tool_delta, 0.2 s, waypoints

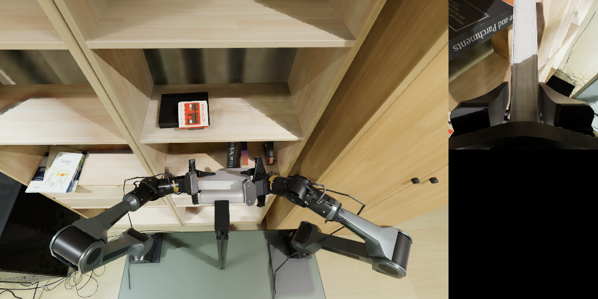R 80 672 331, -56 68 48, 8 62 -78, 37. L -40 718 353, 90 30 32, -7 -62 78, 30. Camera 917, 1 83 56, 100 -1 0

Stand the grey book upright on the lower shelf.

R505506501498501500519 L499498499500500500486
